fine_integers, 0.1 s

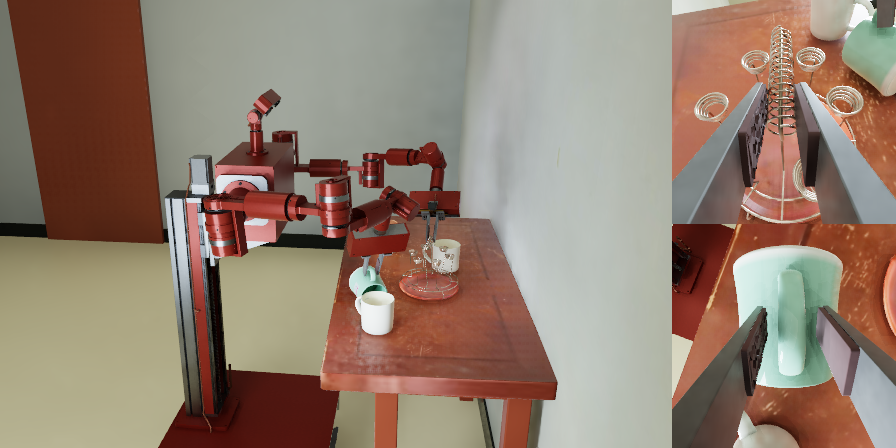R 408 -126 108, -15 42 -90, 93 36 1, 31. L 583 28 159, -8 -82 -56, -98 16 -8, 15. Base. Head 0 42. Camera 499 -1774 854, -11 93 -34, 99 12 0
40837,-12560,10769,-15487,-22661,-3755,3095,58278,2772,15945,14605,-17918,8653,1478,0,0,0,-1,7330

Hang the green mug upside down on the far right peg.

40872,-12469,10767,-16634,-24230,-2059,3048,58273,2771,15944,14594,-17921,8639,0,0,-1,5,-2,7301
